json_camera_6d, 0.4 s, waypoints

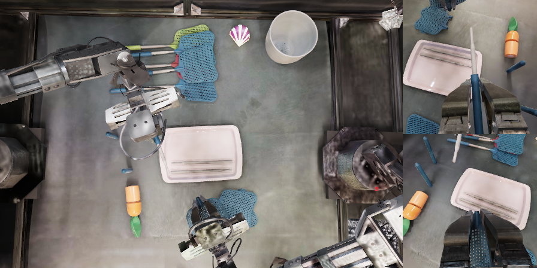R -5 156 714, -36 -65 67, 90 -43 6, 9. L -102 9 705, 18 70 69, -95 31 -7, 11. Camera 854, 4 -10 -99
{"right": {"position": [-0.005, 0.156, 0.714], "rotation": [-0.246, -0.625, -0.741, 0.900, -0.431, 0.065], "gripper": 0.009}, "left": {"position": [-0.102, 0.009, 0.705], "rotation": [0.263, 0.644, -0.718, -0.948, 0.311, -0.068], "gripper": 0.011}}

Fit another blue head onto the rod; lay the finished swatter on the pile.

{"right": {"position": [-0.046, 0.153, 0.690], "rotation": [-0.145, -0.543, -0.827, 0.932, -0.356, 0.070], "gripper": 0.000}, "left": {"position": [-0.102, 0.009, 0.705], "rotation": [0.265, 0.644, -0.718, -0.948, 0.312, -0.070], "gripper": 0.000}}
